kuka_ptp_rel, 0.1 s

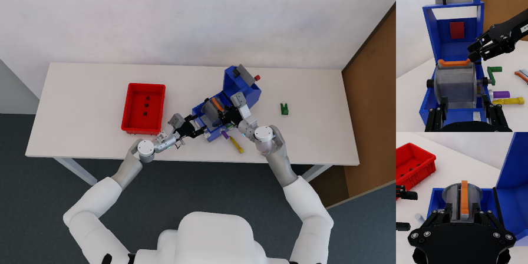R joints 42 27 -40 -89 43 45 1, 604 -43 190, 69 52 -50, 60 -80 0, 29. L joints -38 40 58 -81 -51 -2 -17, 561 49 153, 61 -76 -21, -78 -63 0, 54. Camera 30 42 1267, 40 1 -92, 5 -100 1

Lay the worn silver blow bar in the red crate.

R: PTP_REL {A1 -0.12, A2 -0.40, A3 0.09, A4 1.04, A5 0.18, A6 -0.94, A7 0.18}
R: GRIP(29.7)
L: GRIP(55.5)
